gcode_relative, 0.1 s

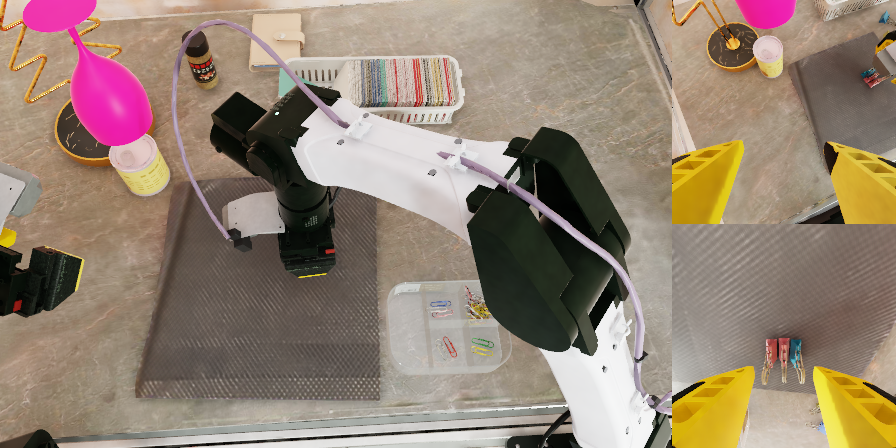R 282 16 60, 1 0 -100, 100 8 1, 57. L 235 304 166, 52 -25 -82, -42 -91 1, 80. Camera -21 -11 703, 45 -1 -89, -5 -100 -1

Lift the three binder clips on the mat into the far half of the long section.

T1 G91 G1 X0.0 Y0.0 Z0.0 A0.0 B0.0 C0.0 S56.4
T2 G91 G1 X0.0 Y0.0 Z0.0 A0.0 B0.0 C0.0 S79.7
